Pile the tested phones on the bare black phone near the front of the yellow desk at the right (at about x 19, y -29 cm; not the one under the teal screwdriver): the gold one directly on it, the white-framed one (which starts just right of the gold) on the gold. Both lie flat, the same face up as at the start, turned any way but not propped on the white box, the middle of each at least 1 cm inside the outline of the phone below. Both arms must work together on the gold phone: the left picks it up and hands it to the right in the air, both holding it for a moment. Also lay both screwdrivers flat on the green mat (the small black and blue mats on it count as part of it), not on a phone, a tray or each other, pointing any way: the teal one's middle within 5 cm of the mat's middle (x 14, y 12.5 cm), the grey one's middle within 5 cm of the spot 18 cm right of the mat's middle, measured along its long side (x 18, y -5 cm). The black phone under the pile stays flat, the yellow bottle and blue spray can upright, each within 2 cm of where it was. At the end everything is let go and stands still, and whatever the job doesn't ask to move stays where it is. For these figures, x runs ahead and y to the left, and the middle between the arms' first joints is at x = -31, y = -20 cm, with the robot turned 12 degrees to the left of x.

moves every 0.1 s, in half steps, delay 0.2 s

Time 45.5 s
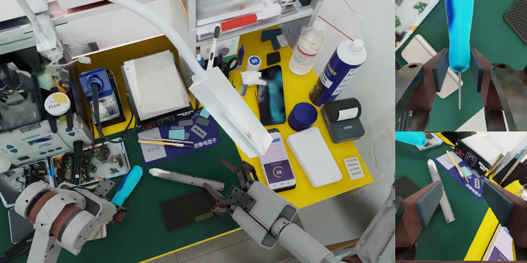C567 R508676301450558564555465576053e578567304 L453691284507599516590501456027e425666207

Re513518511 L499522496
Re511516510 L499512497
hold
hold
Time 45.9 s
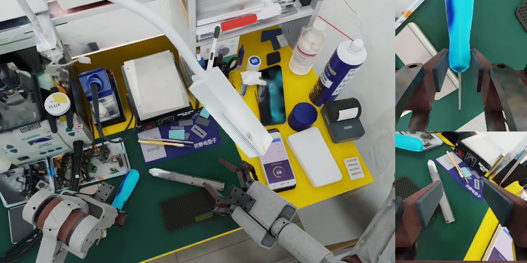C567 R508676301450558564555465576053e579568305 L453695283507599515592500460027e426668204

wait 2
L498506499
L496512499
L496516499
L496516499
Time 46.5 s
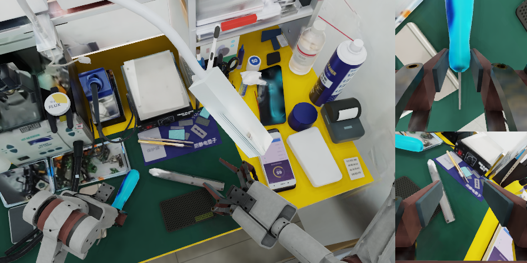C567 R508676301450558564555465576053e580568305 L453697283507599516591500460027e426668203

L496514499
L498512499
L500506500
hold
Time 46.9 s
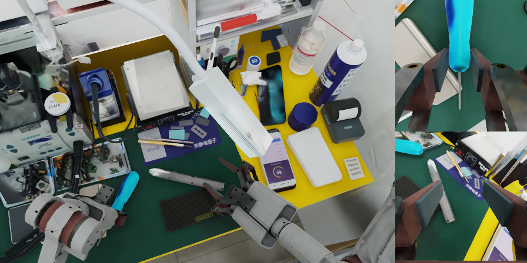C567 R508676301450558564555465576053e580568305 L452700283507599515592500460027e426669202

hold
hold
L500500500500500500514
L500500500500500500513
L500500500500500500510
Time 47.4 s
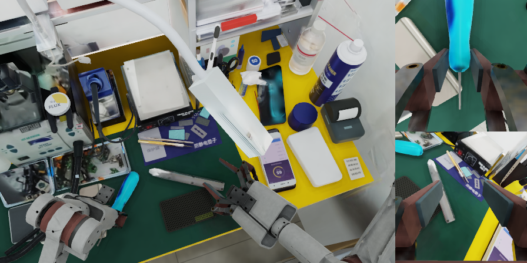C567 R508676301450558564555465576053e580568305 L452700283507599515592500460028e426669202

hold
hold
hold
hold
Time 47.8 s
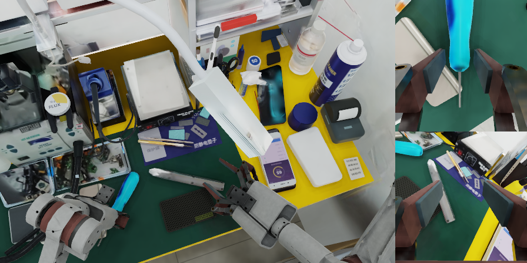C567 R508676301450558564555465576053e580568305 L452700283507599515592500460038e426668202

L500490500
L500480500
L499466502
L501454503
L505434512
L508418521
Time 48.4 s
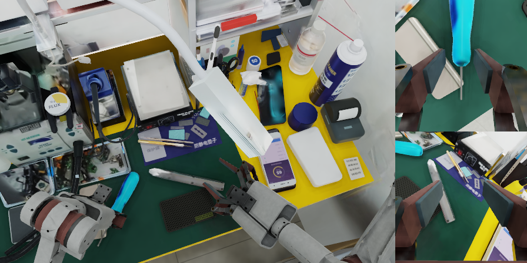C567 R508676301450558564555465576053e580568305 L451694283506599515592500460038e426666206

L508426526
L509438524
L507458517
L505476512
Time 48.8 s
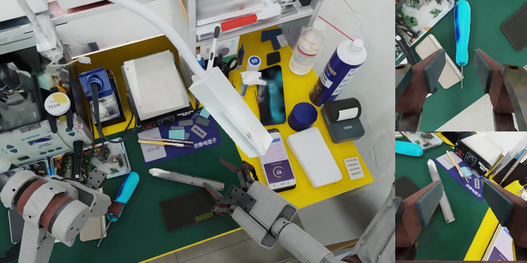C567 R508676301450558564555465576053e580568305 L453677288506599516592500460038e428661216

L501490504
hold
hold
hold
